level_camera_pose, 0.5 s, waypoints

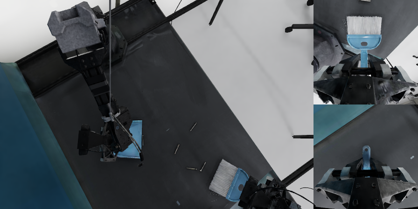R -211 747 -2, -55 84 2, 3 -1 100, 22. L 344 696 -196, -5 100 2, 47 0 88, 24. Camera 792, 0 98 18, 100 0 0
R447687250445584502503499600022 L586674201495600502547500588024

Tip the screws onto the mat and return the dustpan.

R464688249446584503504498600000 L586674201495600502547500588000
